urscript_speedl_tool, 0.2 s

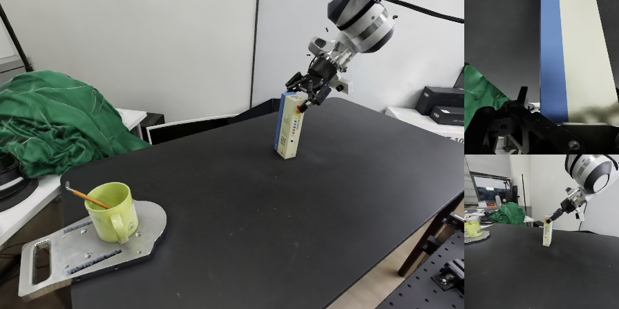R 189 300 724, -64 70 -30, 42 0 -91, 88. Camera 471, 1 56 83, 100 -2 0

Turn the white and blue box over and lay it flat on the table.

speedl(in_tool([0.000, 0.000, 0.000, 0.00, 0.00, 0.00]), a=5)
rq_move(1)
